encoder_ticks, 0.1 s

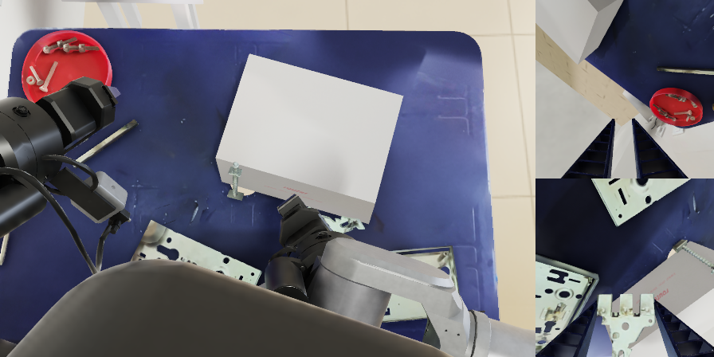R joints -44 -35 74 -121 -20 84 -144, 278 -32 64, 29 17 -94, 51 80 30, 69. L joints -57 91 -92 -143 4 53 115, 336 246 172, 59 -14 -80, -55 65 -52, 24. Camera 137 -16 906, 22 7 -97, 31 -95 0
1542,1650,2893,668,1824,3005,412,69,1400,3081,1004,417,2091,2651,3357,24

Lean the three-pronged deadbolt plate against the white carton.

1501,1685,2946,712,1836,3012,354,50,1400,3081,1004,417,2091,2651,3357,24
